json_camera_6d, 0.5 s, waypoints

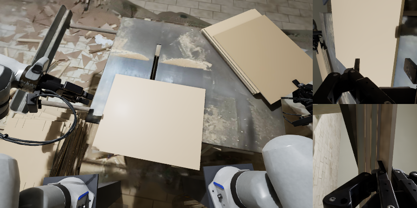R 642 -98 746, -47 -82 31, 5 -38 -92, 6. L -265 -16 638, 81 35 47, -56 23 80, 70. Camera 676, 3 -38 -92
{"right": {"position": [0.642, -0.098, 0.746], "rotation": [-0.879, 0.424, -0.217, 0.045, -0.379, -0.924], "gripper": 0.006}, "left": {"position": [-0.265, -0.016, 0.638], "rotation": [-0.169, 0.907, -0.386, -0.558, 0.235, 0.796], "gripper": 0.070}}

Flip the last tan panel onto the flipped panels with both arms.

{"right": {"position": [0.620, -0.130, 0.650], "rotation": [-0.843, 0.485, -0.233, 0.035, -0.383, -0.923], "gripper": 0.000}, "left": {"position": [-0.247, -0.061, 0.607], "rotation": [-0.154, 0.912, -0.380, -0.418, 0.288, 0.862], "gripper": 0.070}}
